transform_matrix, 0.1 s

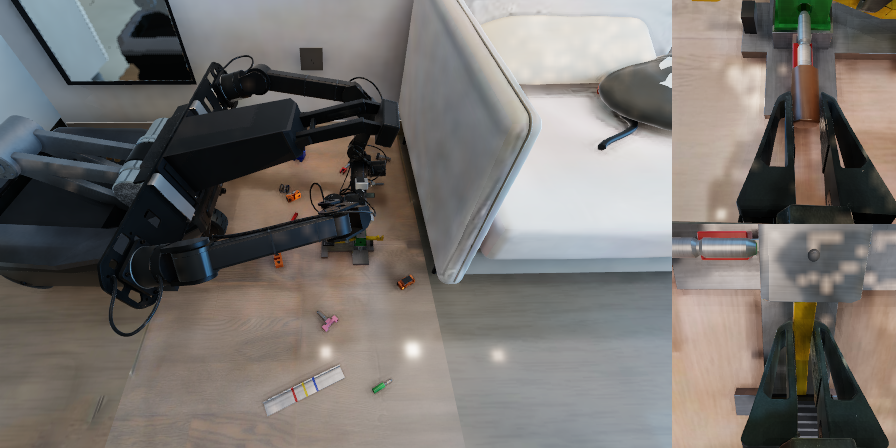R 298 -4 47, 26 1 -97, 6 -100 1, 10. L 338 90 53, 5 -86 -52, -100 -6 0, 15. Camera 287 -663 980, -2 61 -79, 100 5 1
right matrix: 0.965 0.063 0.256 0.298 0.062 -0.998 0.010 -0.004 0.256 0.006 -0.967 0.047; gripper: 0.010
left matrix: 0.035 -0.998 0.053 0.338 -0.514 -0.063 -0.855 0.090 0.857 0.002 -0.515 0.053; gripper: 0.015

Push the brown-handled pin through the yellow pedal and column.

right gripper: 0.000
left matrix: 0.030 -0.998 0.049 0.339 -0.512 -0.057 -0.857 0.085 0.858 0.001 -0.513 0.054; gripper: 0.000
